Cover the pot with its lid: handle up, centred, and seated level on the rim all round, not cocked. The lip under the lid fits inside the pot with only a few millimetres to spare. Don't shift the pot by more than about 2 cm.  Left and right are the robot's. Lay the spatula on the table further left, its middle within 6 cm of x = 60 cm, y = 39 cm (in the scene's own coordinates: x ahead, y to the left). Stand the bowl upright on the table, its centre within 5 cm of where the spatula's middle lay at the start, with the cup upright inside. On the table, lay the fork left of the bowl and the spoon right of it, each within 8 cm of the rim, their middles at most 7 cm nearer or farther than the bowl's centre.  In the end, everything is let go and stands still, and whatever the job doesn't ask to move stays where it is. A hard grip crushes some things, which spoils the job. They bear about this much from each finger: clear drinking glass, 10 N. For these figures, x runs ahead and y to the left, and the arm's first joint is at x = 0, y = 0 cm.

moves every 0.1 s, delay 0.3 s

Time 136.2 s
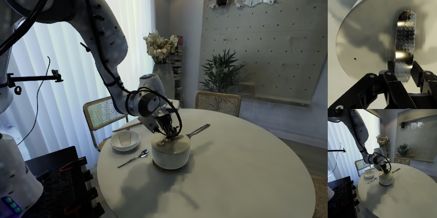C523 R507616422526595517446500584027e430476360

hold
R500500500500500500521
R500500500500500500521
R500500500500500500521
R499500500500500500514
R499501499500500500505
hold
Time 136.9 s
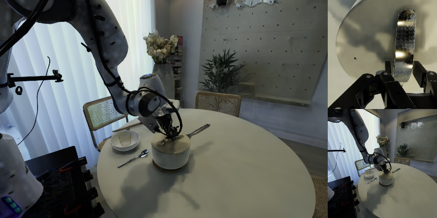C523 R508616422527595517446500584034e430476360

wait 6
R498488500
R497476499
R490459495
R483445489
R474440480
R468439475497499502500
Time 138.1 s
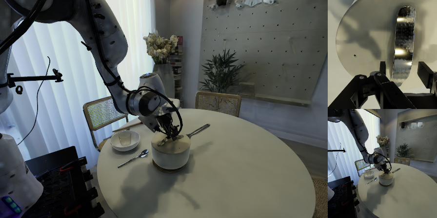C523 R508613423528594518446500584048e428475359

R466447474496499502500
R468456475495498502500
R473465478495498502500
R478471482496498501500
R483481486497498501500
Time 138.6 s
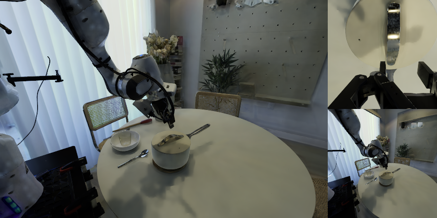C523 R503594420528594520447498585048e416465352

R487489489497498502500
R489495491497498502500
R492497493497498502500
R493497494498498502500
R494497495498498502500
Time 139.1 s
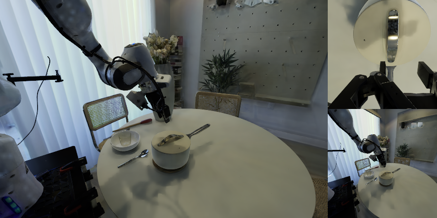C523 R499586417529594519447499585048e405460351

R495496496
R496496497
R497498498
hold
hold
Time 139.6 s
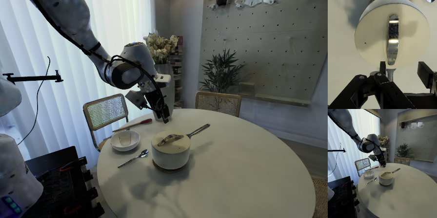C523 R498586416527595518446500584048e403459350

hold
hold
R502500501
R501500502
R501500502
